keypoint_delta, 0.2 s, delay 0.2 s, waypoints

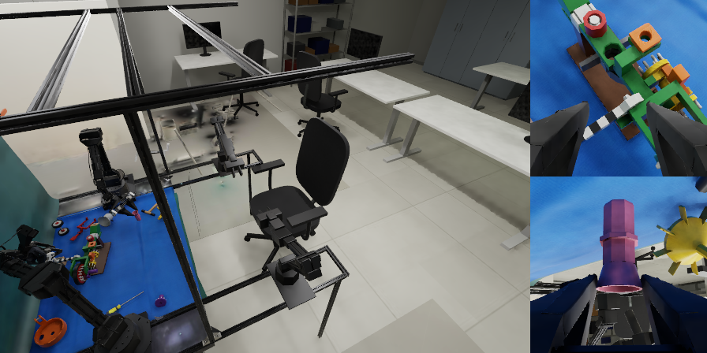R -735 1079 1001, 71 68 -20, 31 -5 95, 29. L -898 950 664, 26 67 69, 93 1 -36, 38. Camera 1182, 0 63 77, 100 0 0

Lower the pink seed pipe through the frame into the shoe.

R491430425513488515495493460 L500501499504498501496498503
